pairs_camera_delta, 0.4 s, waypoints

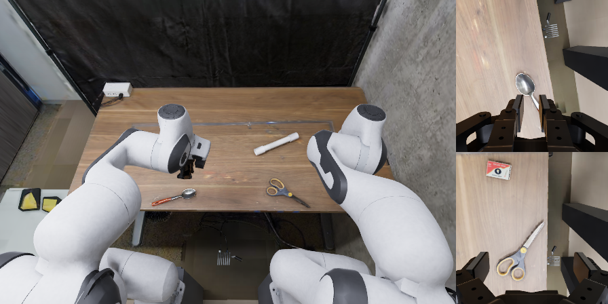R 359 74 937, 1 53 85, -4 85 -53, 85. L -140 74 962, 2 55 83, -22 82 -53, 17. Camera 1106, -2 -53 -85

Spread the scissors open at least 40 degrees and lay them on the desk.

R: position x=+76 y=+6 z=+31 rotation rx=+0.0 ry=+0.1 rz=-0.5 | L: position x=+113 y=+4 z=+50 rotation rx=+0.4 ry=+6.3 rz=+9.4 grip=-1
